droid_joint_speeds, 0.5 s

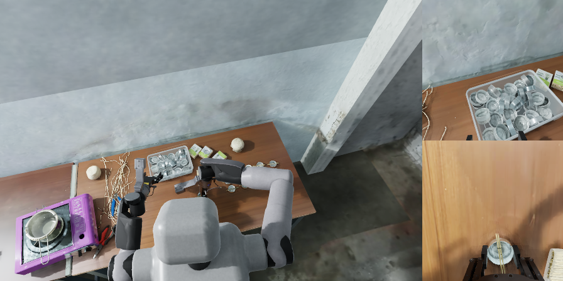R joints 70 25 -97 -89 20 53 50, 375 -12 17, -1 14 -99, 99 11 0, 37. L joints 8 18 3 -125 -23 61 6, 463 219 140, 78 -13 -61, -16 -99 0, 70. Camera -128 -39 1269, 56 -4 -83, -11 -99 -3

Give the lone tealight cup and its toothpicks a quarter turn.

[0.18, -0.06, -0.21, 0.10, -0.18, -0.56, 0.28, 0.53, 0.00, 0.00, 0.00, 0.00, 0.00, 0.00, 0.00, 0.00]
